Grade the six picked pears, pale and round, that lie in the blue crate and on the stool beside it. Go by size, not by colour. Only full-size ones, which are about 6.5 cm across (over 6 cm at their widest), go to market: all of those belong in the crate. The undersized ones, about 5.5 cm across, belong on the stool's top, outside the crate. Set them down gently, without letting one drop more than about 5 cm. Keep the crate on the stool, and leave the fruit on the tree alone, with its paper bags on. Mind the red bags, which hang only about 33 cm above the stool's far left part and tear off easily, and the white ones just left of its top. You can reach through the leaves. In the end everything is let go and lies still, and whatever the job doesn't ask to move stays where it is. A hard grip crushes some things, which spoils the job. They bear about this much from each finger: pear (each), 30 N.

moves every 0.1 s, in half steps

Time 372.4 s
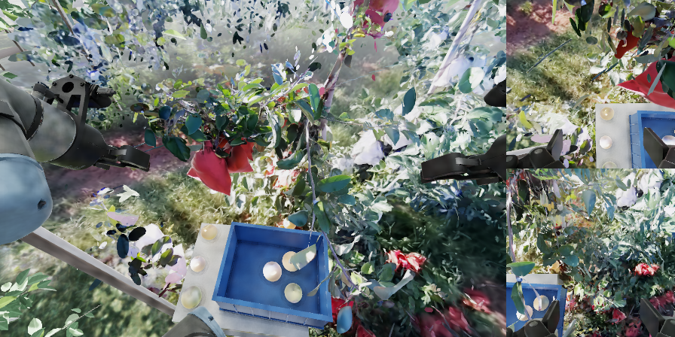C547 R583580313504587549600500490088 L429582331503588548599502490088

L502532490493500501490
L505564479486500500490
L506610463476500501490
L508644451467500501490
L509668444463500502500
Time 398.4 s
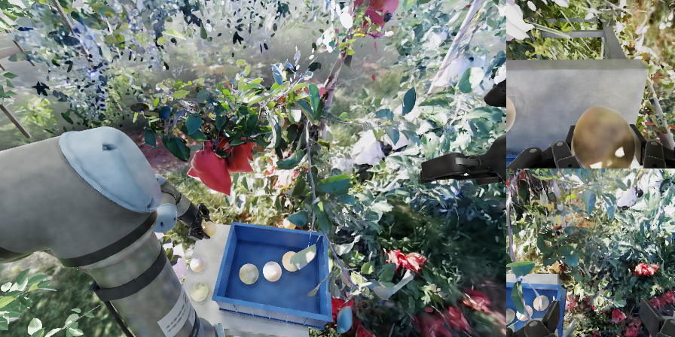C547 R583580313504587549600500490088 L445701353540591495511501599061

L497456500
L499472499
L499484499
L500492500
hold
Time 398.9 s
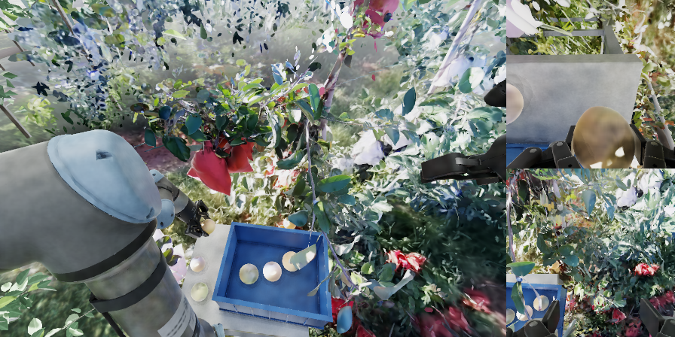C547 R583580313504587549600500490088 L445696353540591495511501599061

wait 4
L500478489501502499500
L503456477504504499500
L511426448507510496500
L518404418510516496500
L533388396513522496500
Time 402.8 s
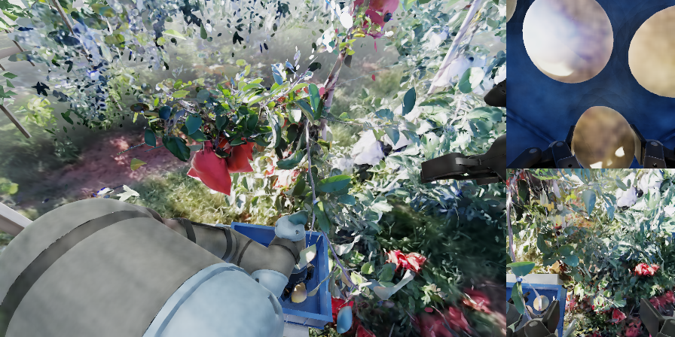C547 R583580313504587549600500490088 L525704296511596475583505555061

hold
hold
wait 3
L500498500500500500514
L499498501500500500514
L498476507500500500514
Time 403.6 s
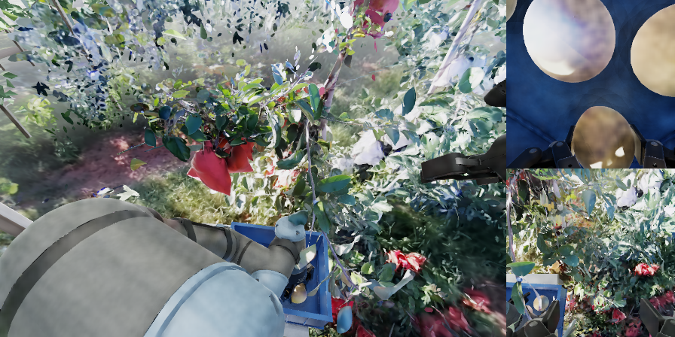C547 R583580313504587549600500490088 L525705296510596474583506555066

L496454513501500499514
L490412518
L484376524503498497500
L489344511
L492322497
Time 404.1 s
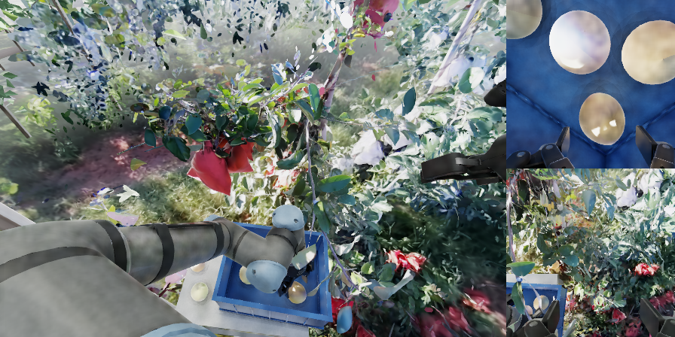C547 R583580313504587549600500490088 L524691297511596475583505555075

L496326484500500500500
L500338477
L502382479
L502422484
L503456492
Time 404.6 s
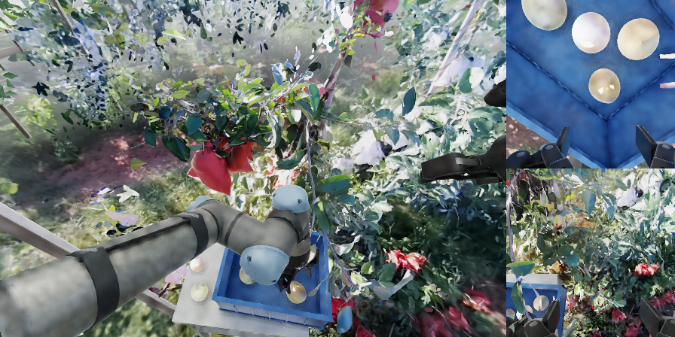C547 R583580313504587549600500490088 L523670295511596475583505555075

L503478497
L503490500
L501496501
hold
hold
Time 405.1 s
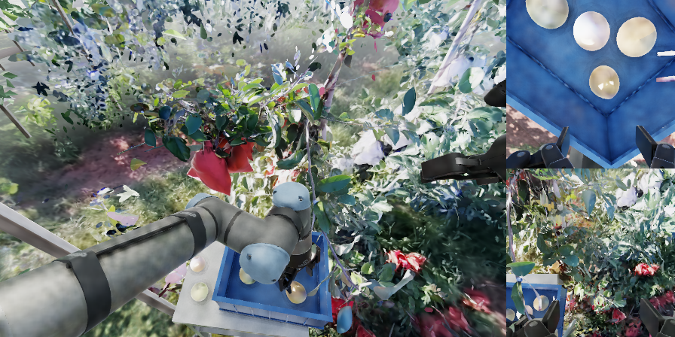C547 R583580313504587549600500490088 L524668295511596475583505555075

hold
hold
hold
hold
hold
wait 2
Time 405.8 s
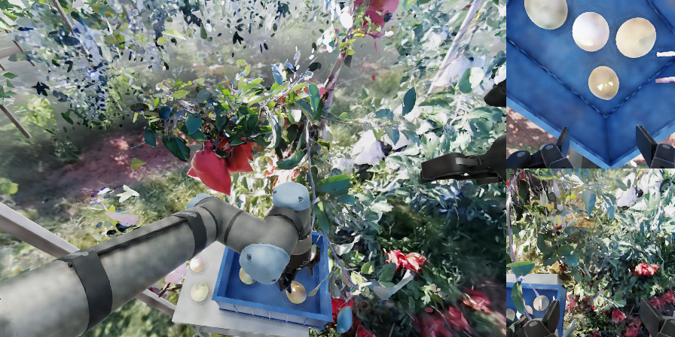C547 R583580313504587549600500490088 L524668295511596475583505555075

hold
hold
hold
hold
hold
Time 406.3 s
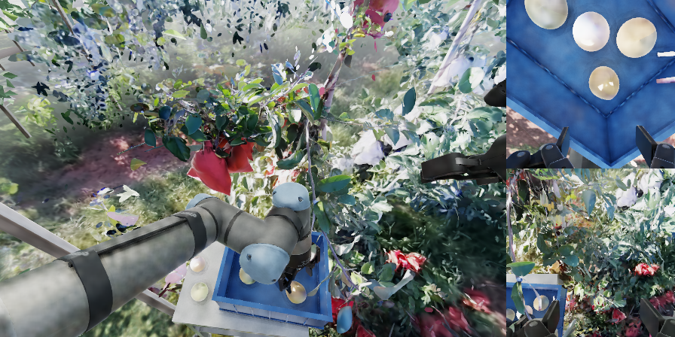C547 R583580313504587549600500490088 L523668295511596475583505555075

hold
hold
hold
hold
hold
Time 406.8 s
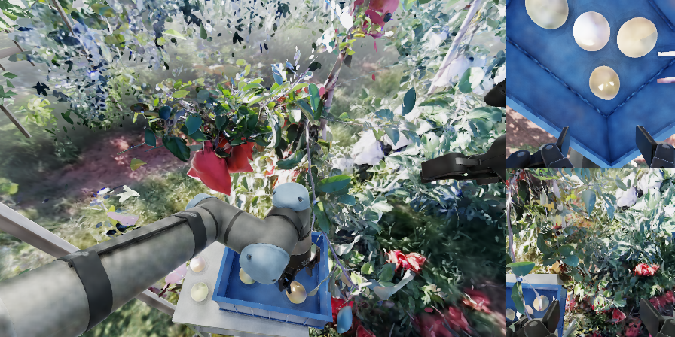C547 R583580313504587549600500490088 L523668295511596475583505555075

hold
hold
hold
hold
hold
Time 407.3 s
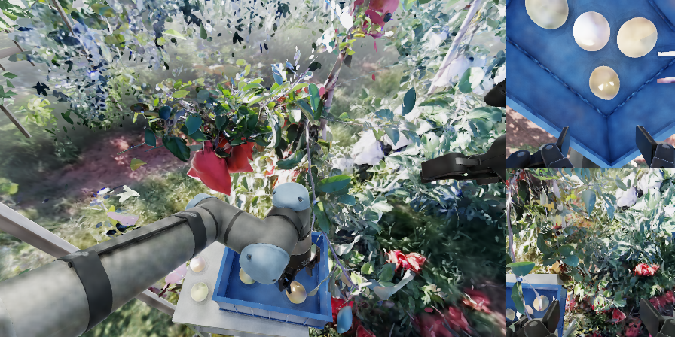C547 R583580313504587549600500490088 L523668295511596475583505555075

done
